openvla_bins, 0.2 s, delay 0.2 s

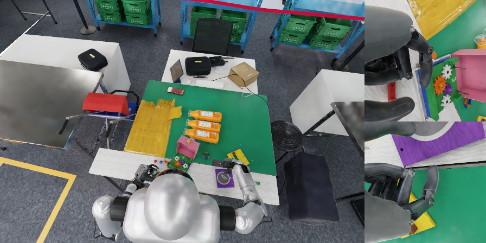R 310 348 1342, -21 70 69, -12 -72 69, 40, tips 15 96 125, 8 135 140, -4 97 79, -24 102 82, -45 98 76. L -164 331 1236, 98 -9 20, 16 92 -36, 18, tips 5 -108 112, -3 -125 139, -11 -95 78, -31 -98 78, -52 -94 71. Camera 1341, 3 -54 -84

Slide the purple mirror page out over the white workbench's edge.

128 130 132 128 128 128 107 128 128 128 128 128 128 128 128 128 128 128 128 128 128 128 128 128 128 128 128 128 50 128 128 128 128 128 128 128 128 128 128 128 128 128 128 128
